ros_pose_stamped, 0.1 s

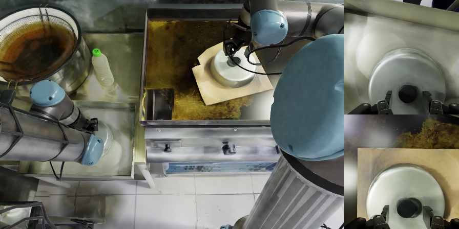R 610 -233 248, 0 0 -100, -26 97 0, 57. L 389 323 76, 0 0 -100, -17 99 0, 53. Camera 79 -2 926, 41 0 -91, 0 -100 0
right_pose: {position: {x: 0.6102, y: -0.2328, z: 0.2483}, orientation: {x: -0.131, y: 0.991, z: -0.001, w: 0.000}}
right_gripper: {position: 0.0569}
left_pose: {position: {x: 0.3887, y: 0.3233, z: 0.0762}, orientation: {x: -0.086, y: 0.996, z: 0.000, w: 0.001}}
left_gripper: {position: 0.0526}

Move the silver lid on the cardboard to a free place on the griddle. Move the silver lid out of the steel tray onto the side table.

right_pose: {position: {x: 0.6091, y: -0.2317, z: 0.2279}, orientation: {x: -0.128, y: 0.992, z: 0.003, w: 0.000}}
right_gripper: {position: 0.0460}
left_pose: {position: {x: 0.3867, y: 0.3233, z: 0.0577}, orientation: {x: -0.086, y: 0.996, z: 0.000, w: 0.001}}
left_gripper: {position: 0.0463}
